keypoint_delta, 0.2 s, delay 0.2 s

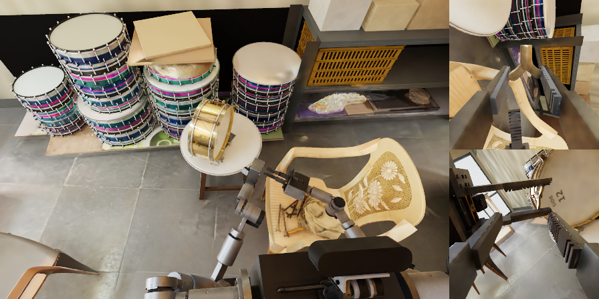R 197 964 572, -88 1 48, 41 53 74, 43. L 162 964 617, 34 40 85, 22 -91 34, 31. Camera 1328, 1 81 58, 100 -1 0

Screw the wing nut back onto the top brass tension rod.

R500498501498497497502502504 L507494474490540485504483504
